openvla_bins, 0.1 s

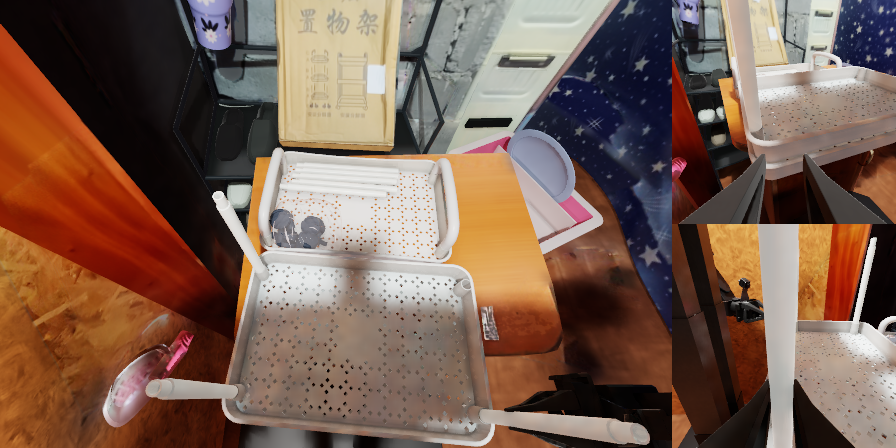R 231 248 379, -100 0 -1, 0 -86 51, 16. L -158 328 391, 40 -73 55, 91 36 -19, 29. Base. Camera 613, 1 -50 -86

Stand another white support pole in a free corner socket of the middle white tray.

128 130 131 128 128 128 0 128 128 128 128 128 128 76 128 128 128
